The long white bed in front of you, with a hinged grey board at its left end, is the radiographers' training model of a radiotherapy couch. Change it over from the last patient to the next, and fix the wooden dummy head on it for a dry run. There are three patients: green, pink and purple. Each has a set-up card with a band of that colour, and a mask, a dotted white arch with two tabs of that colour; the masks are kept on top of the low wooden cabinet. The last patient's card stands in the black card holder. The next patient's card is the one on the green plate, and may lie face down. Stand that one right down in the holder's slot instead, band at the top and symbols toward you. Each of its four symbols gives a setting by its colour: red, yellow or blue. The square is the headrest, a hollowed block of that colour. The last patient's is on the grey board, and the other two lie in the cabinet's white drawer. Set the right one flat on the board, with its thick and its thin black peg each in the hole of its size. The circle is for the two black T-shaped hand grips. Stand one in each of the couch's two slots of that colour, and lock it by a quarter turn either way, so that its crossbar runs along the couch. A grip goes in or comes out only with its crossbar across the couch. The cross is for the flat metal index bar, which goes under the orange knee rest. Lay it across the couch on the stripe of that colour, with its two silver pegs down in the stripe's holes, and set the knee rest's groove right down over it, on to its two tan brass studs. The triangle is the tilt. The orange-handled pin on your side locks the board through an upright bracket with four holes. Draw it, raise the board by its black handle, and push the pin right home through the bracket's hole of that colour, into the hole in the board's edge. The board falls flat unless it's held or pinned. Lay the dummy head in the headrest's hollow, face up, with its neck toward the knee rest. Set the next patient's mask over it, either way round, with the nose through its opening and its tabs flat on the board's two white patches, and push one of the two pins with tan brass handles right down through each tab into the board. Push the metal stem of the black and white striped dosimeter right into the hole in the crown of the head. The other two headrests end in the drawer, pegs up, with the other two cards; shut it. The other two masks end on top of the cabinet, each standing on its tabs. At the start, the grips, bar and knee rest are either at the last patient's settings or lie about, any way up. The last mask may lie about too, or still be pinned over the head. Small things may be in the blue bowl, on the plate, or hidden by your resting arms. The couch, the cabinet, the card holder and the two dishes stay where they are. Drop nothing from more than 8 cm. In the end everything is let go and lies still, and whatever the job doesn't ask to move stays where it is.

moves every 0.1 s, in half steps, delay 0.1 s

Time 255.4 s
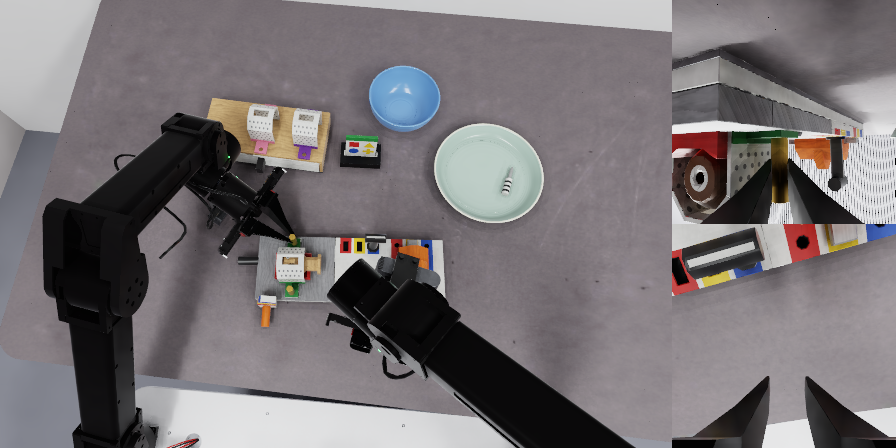C571 R518673262502600499596498470022 L483680302575550456551498586009

L498504500
L498504500
L500504500
L498504500
L498504500
L500504500
L498504500
L498504500
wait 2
R518484521 L500502500500502502514
R536470539 L500502500500502502514
R540466545 L500502500500500500510
R542478544 L504490500
R546486548 L504490500
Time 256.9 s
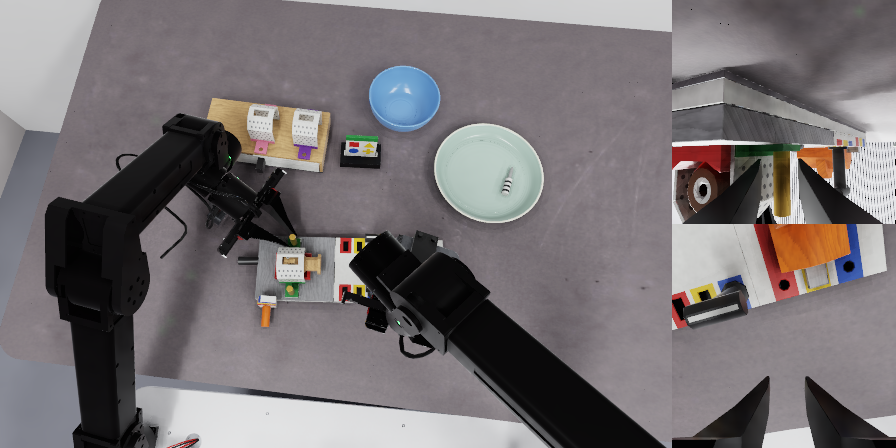C571 R524668270501600500595499469022 L482682302573552456552499585022

R547490550 L504490500
R547492552498498500509 L502470500
R547494552498498500509 L502450500
R545496550 L502440500
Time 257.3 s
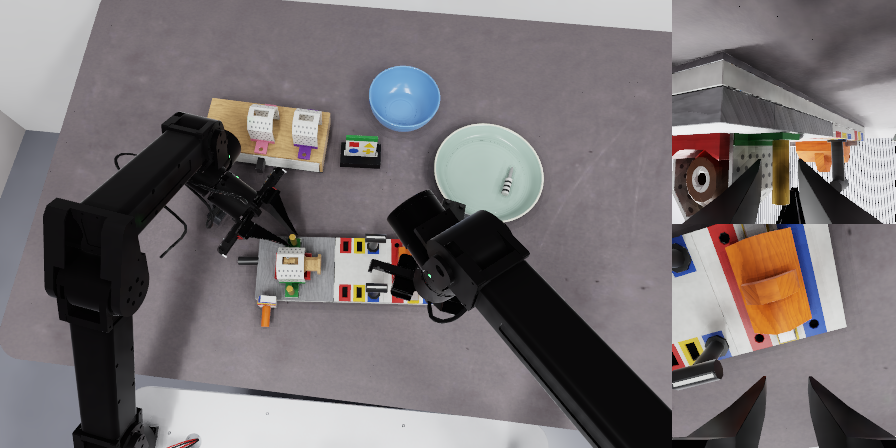C571 R533666280501600500595499469028 L483679303574551456552499586022

R545498552498498500500 L490456503505500508500
R545498554500500500500 L479470508510500517500
R545500552 L473480510514500523500
R545500552500500500500 L463492517514500525500
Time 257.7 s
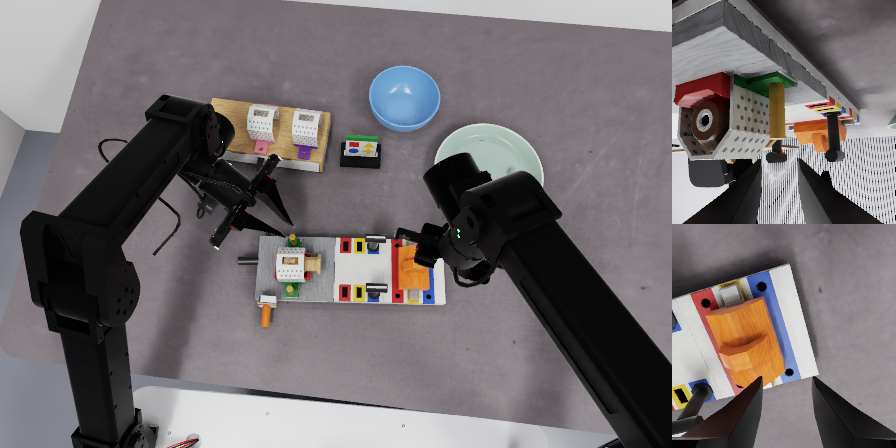C571 R542665291502600500595499468030 L481670304571557459552497585022

R547502554 L458502522514500527500
R547504552498500500500 L454508522514500527500
R547506552498502500500 L454510524516500527500
R547508552 L454512526516500527500
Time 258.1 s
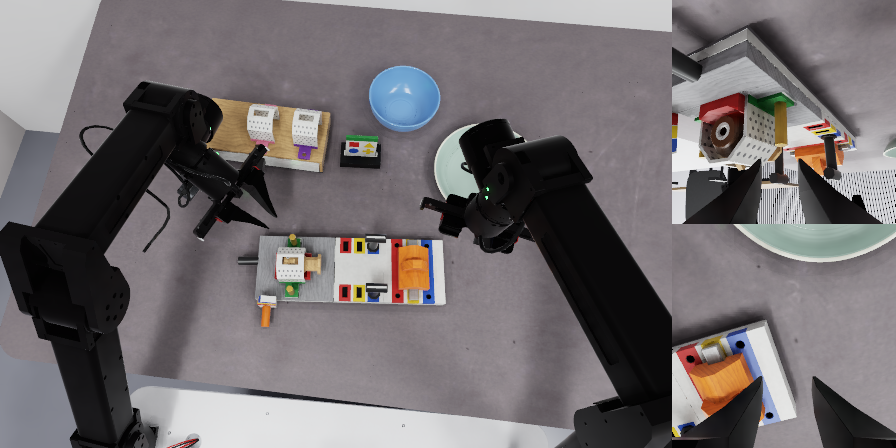C571 R553665303502600500594498466030 L473670308560572465553498585022

R545508550 L454514526516500527500
R545510552498500500500 L458512524518500526500
R545512552498502500500 L462512523518500526500
R545514550 L464512523518500524500
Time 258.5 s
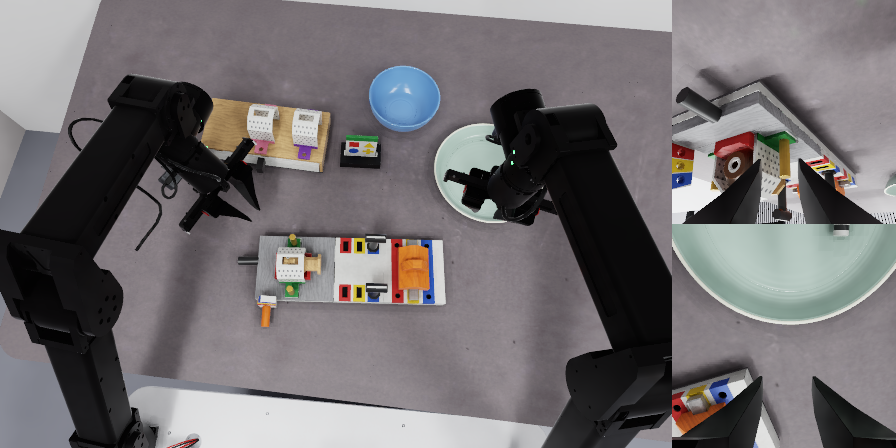C571 R563667314502600501593498464030 L466672312548584473553497585022

R545518550498502500500 L475510514512500517500
R547524550 L487506509507500509500
R544526546498502500500 L495504507
R537532535 L496502504
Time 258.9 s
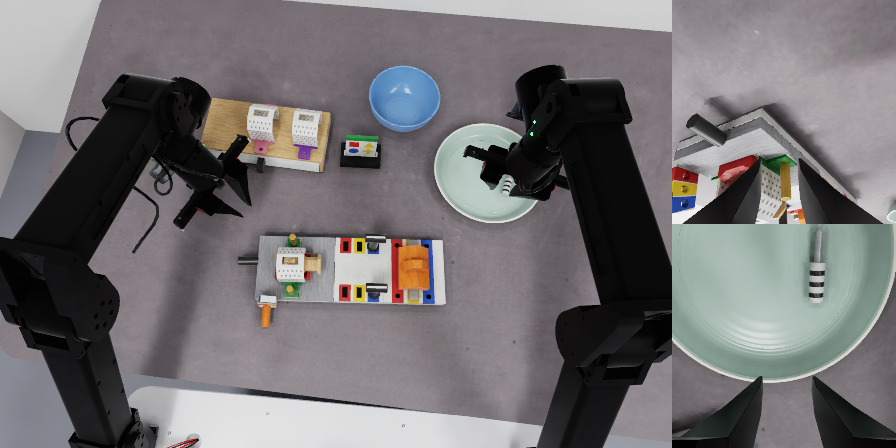C571 R571670323502600501593498463030 L463673313542587476553497585022

R526534526498502500500 L496502504
R520534520 L496502504
R514530517
R512524517
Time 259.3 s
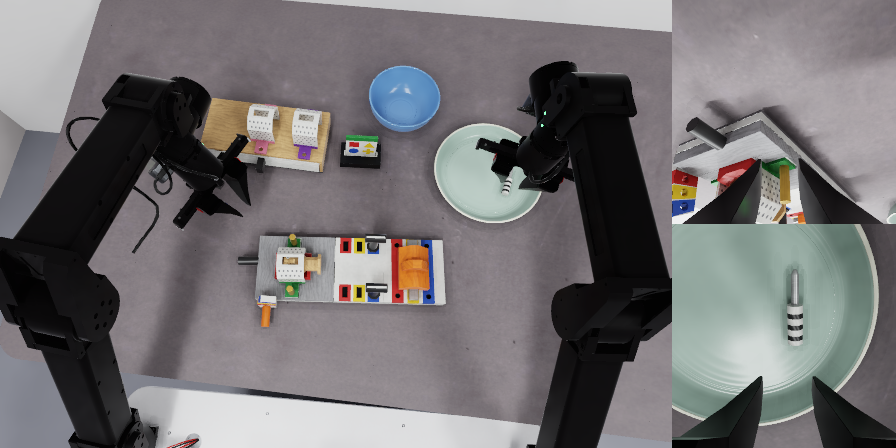C571 R576675328503600499592497461030 L463673313541588477553497585022

R509518515500502502500
R507516511
R504518504
R502520502
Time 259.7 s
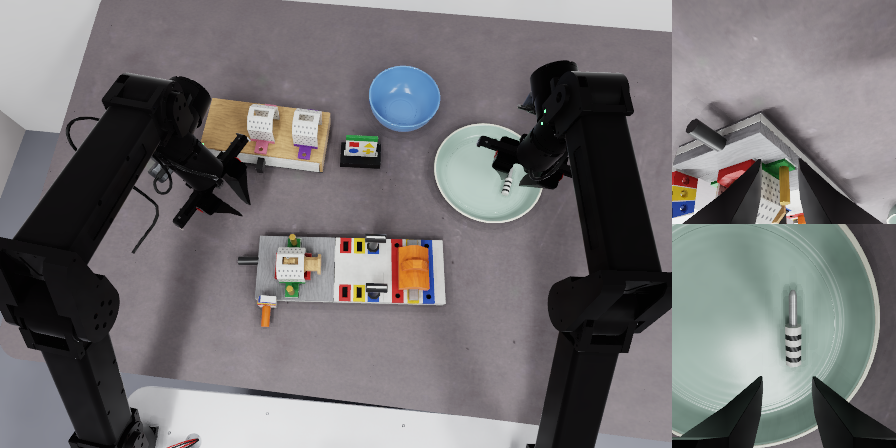C571 R578678330503600500592498460030 L463673314541588477553497584022

R500520502
R500518504
R498512504
R499504506
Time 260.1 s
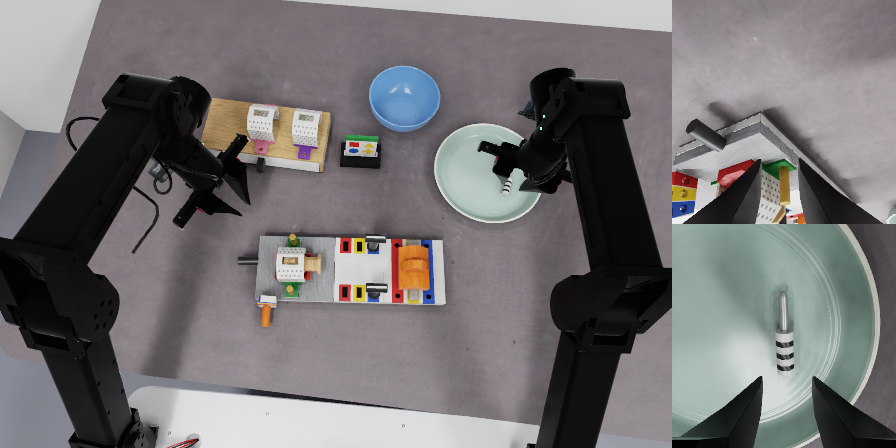C571 R579682330503600498591497460030 L463673314541588477553497584022

R498500504
hold
hold
R498502504
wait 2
